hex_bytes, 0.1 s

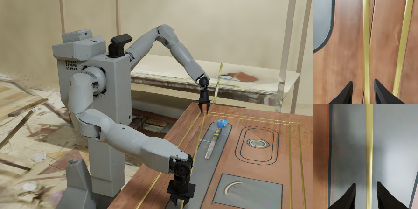R 94 834 1130, -1 97 24, 97 7 -24, 27. L 321 831 2108, 2 95 -31, -97 10 24, 28. Base. Camera 869, 0 34 94, 100 0 0

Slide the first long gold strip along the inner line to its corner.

7FE8078087F87FE801B1A7F77F18068147F67FEB0F800800800
